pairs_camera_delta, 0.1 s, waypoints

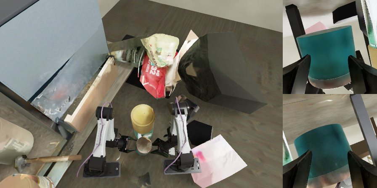R 84 399 1137, -63 55 54, -11 63 -77, 59. L -51 377 1151, 77 26 59, 12 -96 27, 62. Camera 1383, -2 -52 -86

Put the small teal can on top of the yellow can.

R: position x=-20 y=-32 z=-46 rotation rx=+3.7 ry=-8.6 rz=+3.2 grip=-1 | L: position x=+7 y=-25 z=-46 rotation rx=-0.1 ry=+7.0 rz=-2.4 grip=-1
